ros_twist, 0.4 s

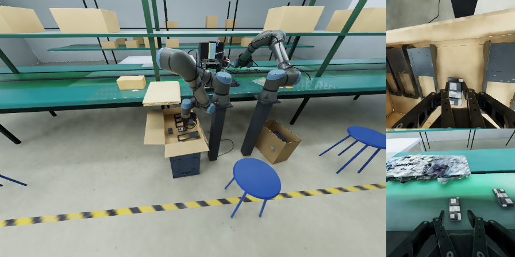R 895 -357 784, 70 -5 -71, -7 -100 0, 62. L 7 525 500, 21 3 -98, -98 -4 -22, 36. Camera -926 608 1254, 77 -13 -63, -17 -99 0

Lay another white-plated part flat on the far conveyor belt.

right_twist: {linear: {x: 0.000, y: 0.000, z: 0.000}, angular: {x: 0.00, y: 0.00, z: 0.00}}
right_gripper: {position: 0.062}
left_twist: {linear: {x: 0.000, y: 0.000, z: 0.057}, angular: {x: 0.00, y: 0.00, z: 0.00}}
left_gripper: {position: 0.000}
